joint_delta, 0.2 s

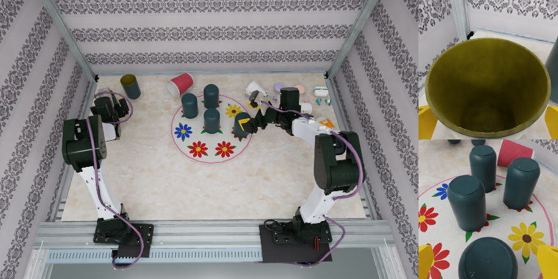R joints 6 100 59 2 -48 -32, 415 -134 142, 42 80 -43, 89 -46 -1, 87. L joints 14 120 58 39 -7 -4, 524 437 70, 86 32 -39, 34 -94 -1, 87. Camera -162 -1 955, 50 1 -87, 0 -100 -1

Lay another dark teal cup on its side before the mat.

R500500500500500500501 L511541566485514504499
